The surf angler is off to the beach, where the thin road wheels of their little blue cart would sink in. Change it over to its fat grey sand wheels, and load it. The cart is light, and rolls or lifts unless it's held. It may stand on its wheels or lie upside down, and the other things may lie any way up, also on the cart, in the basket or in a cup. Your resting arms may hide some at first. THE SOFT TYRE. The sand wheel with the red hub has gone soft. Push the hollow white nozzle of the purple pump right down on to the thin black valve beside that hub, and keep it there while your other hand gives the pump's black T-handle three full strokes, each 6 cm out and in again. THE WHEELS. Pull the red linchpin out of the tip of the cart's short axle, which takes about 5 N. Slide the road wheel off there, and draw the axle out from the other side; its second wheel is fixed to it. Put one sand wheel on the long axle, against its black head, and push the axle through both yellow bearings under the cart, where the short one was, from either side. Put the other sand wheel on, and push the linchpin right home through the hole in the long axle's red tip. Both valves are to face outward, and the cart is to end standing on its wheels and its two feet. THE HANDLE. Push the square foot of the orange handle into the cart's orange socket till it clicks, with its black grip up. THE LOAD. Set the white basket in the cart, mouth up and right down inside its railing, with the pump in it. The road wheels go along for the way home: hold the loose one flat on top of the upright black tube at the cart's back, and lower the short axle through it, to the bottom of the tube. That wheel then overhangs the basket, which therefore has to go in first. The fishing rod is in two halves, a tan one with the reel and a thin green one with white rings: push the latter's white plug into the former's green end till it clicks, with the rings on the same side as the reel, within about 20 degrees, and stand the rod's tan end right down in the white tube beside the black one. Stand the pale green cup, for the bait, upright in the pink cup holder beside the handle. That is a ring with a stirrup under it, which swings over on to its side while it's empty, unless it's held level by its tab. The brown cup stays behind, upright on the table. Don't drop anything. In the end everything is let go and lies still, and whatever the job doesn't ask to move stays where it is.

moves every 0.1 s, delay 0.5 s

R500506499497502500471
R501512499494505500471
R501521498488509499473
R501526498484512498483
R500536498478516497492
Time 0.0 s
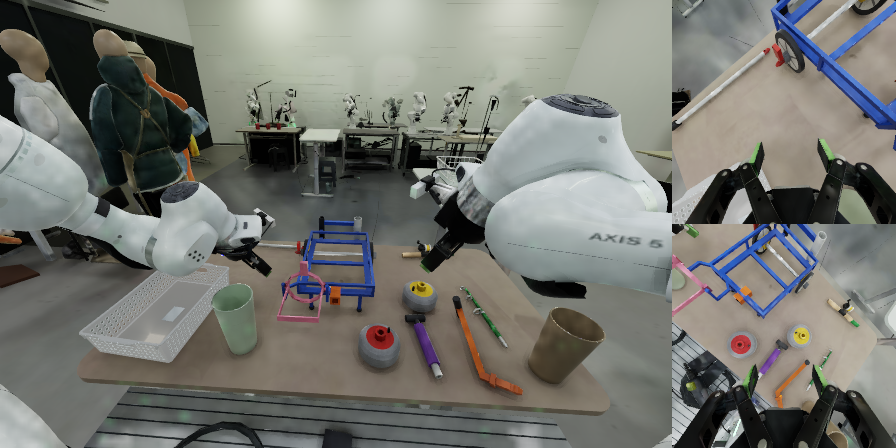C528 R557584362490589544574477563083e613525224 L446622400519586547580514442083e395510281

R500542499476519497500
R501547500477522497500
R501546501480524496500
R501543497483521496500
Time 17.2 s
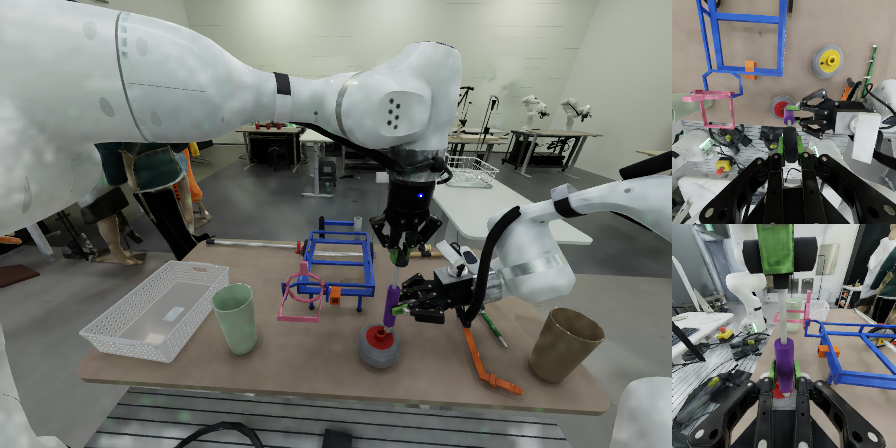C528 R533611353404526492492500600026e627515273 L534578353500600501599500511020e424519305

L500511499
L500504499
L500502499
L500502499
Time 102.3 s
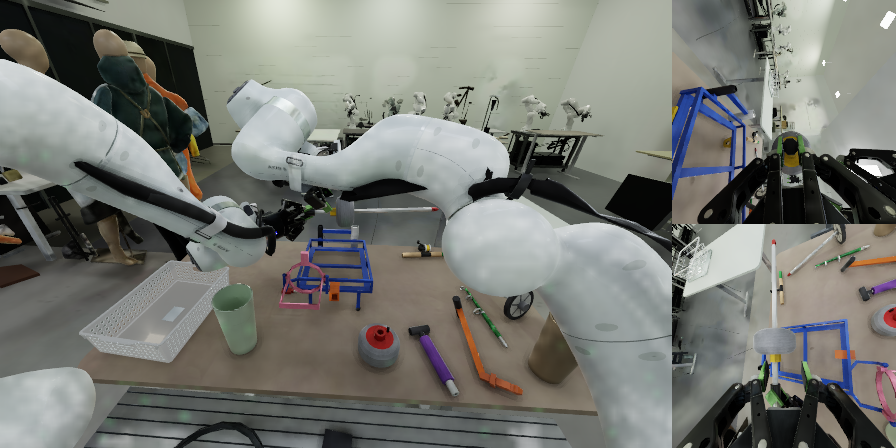C528 R498575416550579534502538408052e552547320 L483588430569498573497400500023e403512301

R501506501499489499490 L439508482498504503490
R504510501498479498492 L439507483499503501490
R506512501496472497500 L438506483499502501490
R508513501496467497500 L437504485
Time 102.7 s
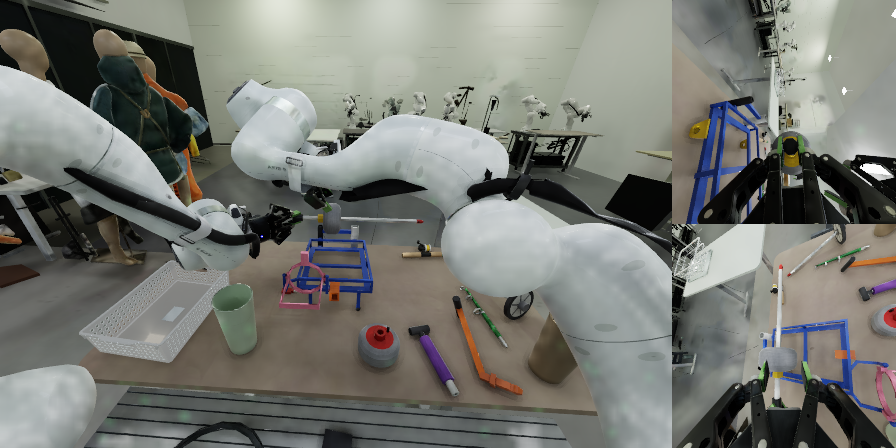C528 R498575416550579534502538408052e553546320 L470593430571504570504400502023e401512302

R507512502495464497500 L437502486499501500490
R508510501495464498500 L437499488498501499490
R509510500495464498500e530473466 L436499488497500499490
R508510500496464497500e522477466 L436497491496500498490
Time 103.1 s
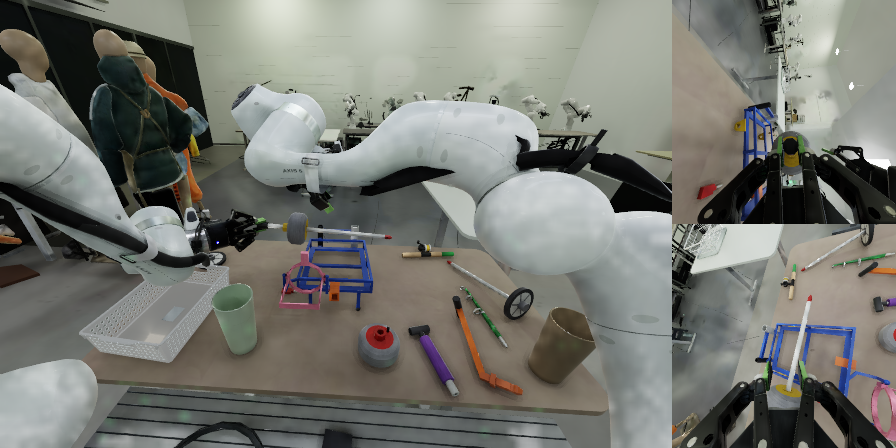C528 R498577417544579543525535410042e563537318 L443596423574509567508400505023e401511293

R509510500497465498500 L437495493495500498490
R507513499497468498500 L436494498493500498490
R508513501498469498500 L437493500492500498490
R506514499498470497500 L444495504492500498490
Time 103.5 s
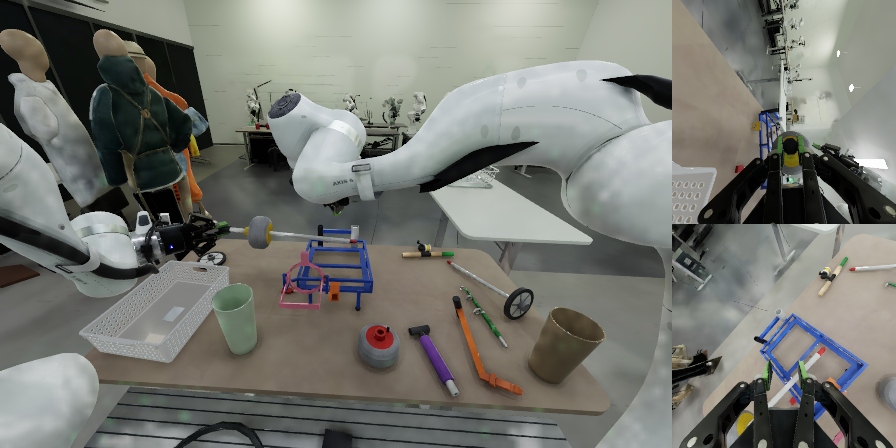C528 R500581419521581555570526434042e581523310 L416597418573510567507401507023e397510291

R506514499498472497500 L450497507492500499490
R506516500498472497500 L467505513492500499490
R504518500498472497500 L479509516493501499490
R504523500497469497500 L493521522496501500490
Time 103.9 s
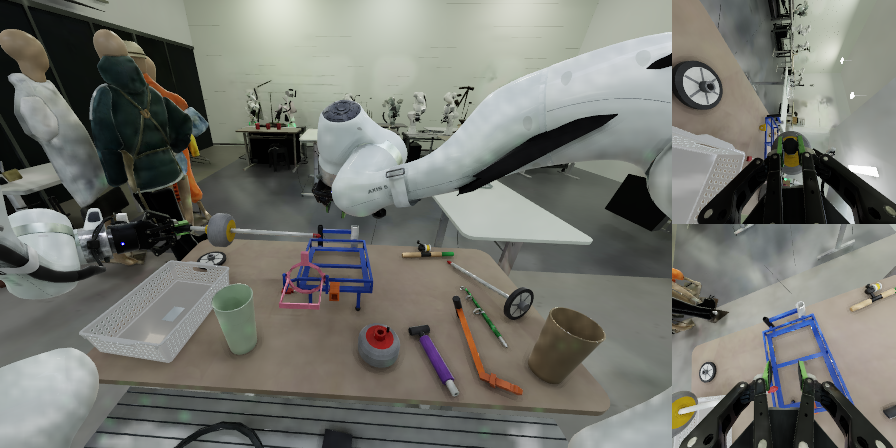C528 R503585420496583556595520477042e588516300 L388594415572513568504401515023e391510292

R503525500496467497500 L498526526
R503528500496465497500 L502528528
R502530500496464496500e522520536 L501526527
R500532500495464496500e518525539 L499519521
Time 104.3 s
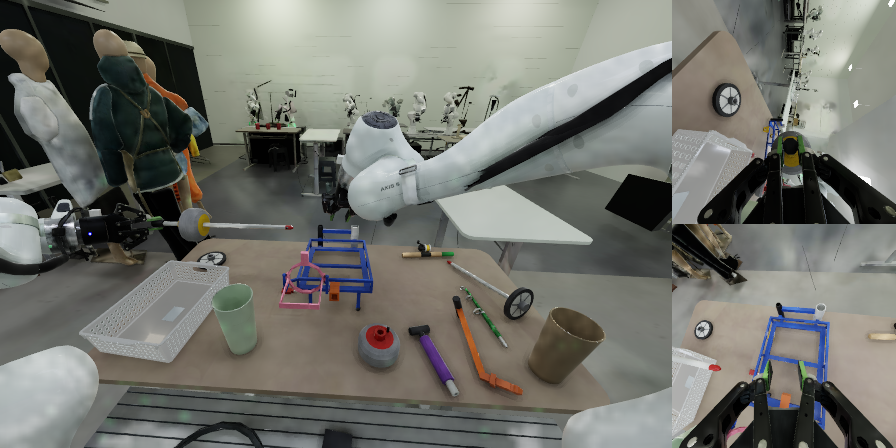C528 R505591420478585548597514520042e592516300 L370594418572519566501404526023e382512298

R499533499494464496500 L499514516
R499532500494466496500 L499506508
R501532502495469496500 L499503503
R498526501496475497500
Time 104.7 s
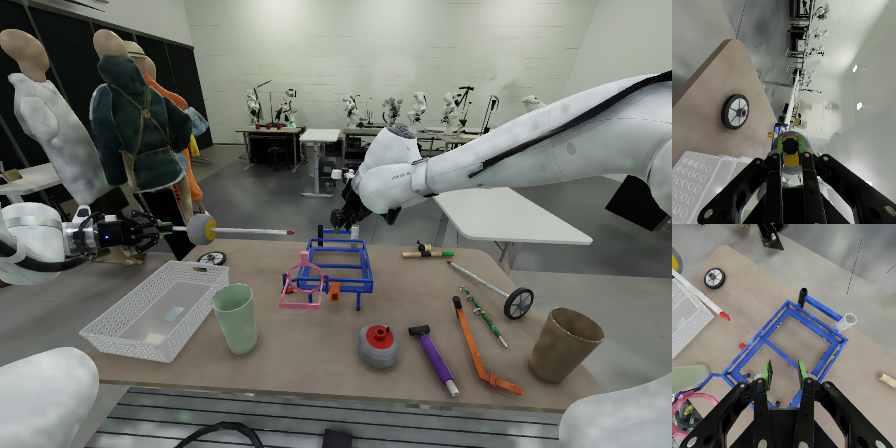C528 R507602421464588529575509565042e601521311 L370604428573521565502404529023e375516307

R497521500497480498500
R499514500499486498500
R500510500499491498500
R500503499499496499500
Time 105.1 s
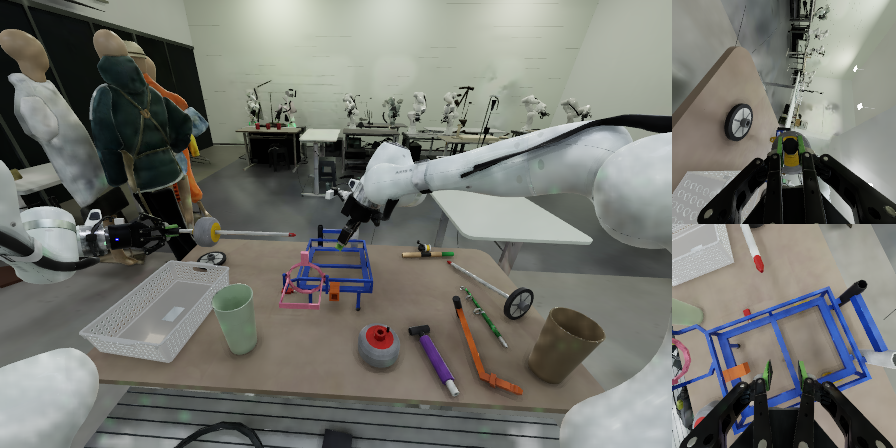C528 R507617421461592502532512594042e607534327 L370608433573521565502404529023e372519312

hold
hold
hold
hold
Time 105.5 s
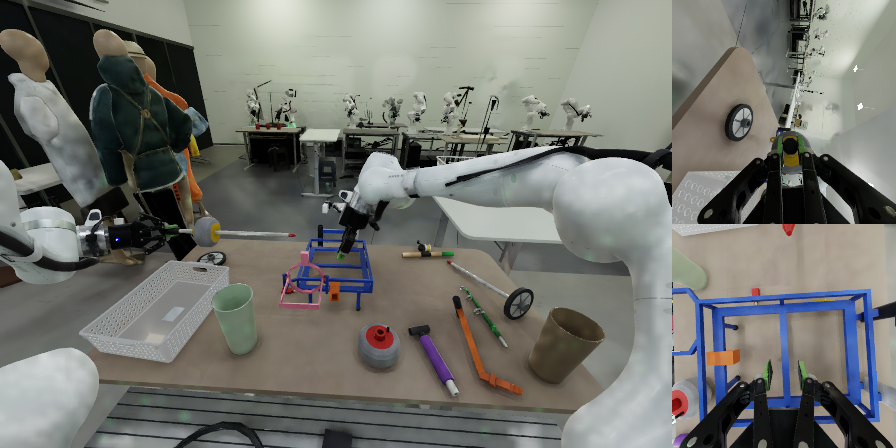C528 R506625421465593488506514599042e605544336 L369609433573521565502404529023e372519312

hold
hold
hold
R497506499
